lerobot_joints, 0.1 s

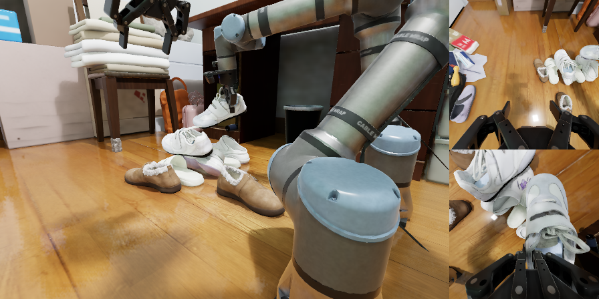R joints -71 -100 -90 -82 78 -37, 582 -223 255, 4 -21 -98, 82 -55 15, 14. L joints -44 -53 -111 -85 71 42, 371 280 414, 47 0 -88, 0 -100 -1, 88. Camera -64 522 339, 66 -71 -26, -73 -68 0
{"right_j1.pos": -71.2, "right_j2.pos": -99.8, "right_j3.pos": -90.3, "right_j4.pos": -81.9, "right_j5.pos": 77.6, "right_j6.pos": -37.0, "right_grip.pos": 16, "left_j1.pos": -44.2, "left_j2.pos": -52.9, "left_j3.pos": -111.5, "left_j4.pos": -85.2, "left_j5.pos": 70.8, "left_j6.pos": 41.8, "left_grip.pos": 100}

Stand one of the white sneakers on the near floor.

{"right_j1.pos": -73.6, "right_j2.pos": -97.3, "right_j3.pos": -96.8, "right_j4.pos": -78.6, "right_j5.pos": 77.4, "right_j6.pos": -57.7, "right_grip.pos": 0, "left_j1.pos": -44.2, "left_j2.pos": -52.9, "left_j3.pos": -111.5, "left_j4.pos": -85.2, "left_j5.pos": 70.8, "left_j6.pos": 41.8, "left_grip.pos": 100}
